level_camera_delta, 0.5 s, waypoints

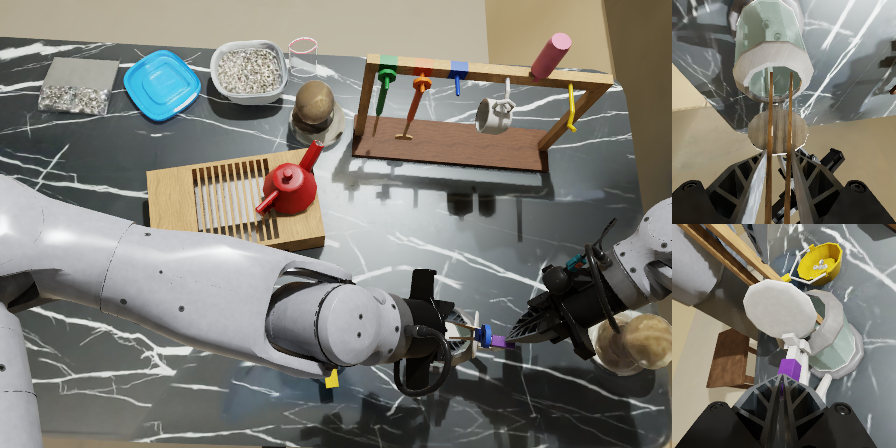R 278 707 60, -64 67 -37, 5 52 85, 0. L 196 656 62, 75 67 1, 9 -12 99, 19. Camera 854, 4 95 30, 100 -4 0

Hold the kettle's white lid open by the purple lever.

R500500500500500500500 L500540501499500501499
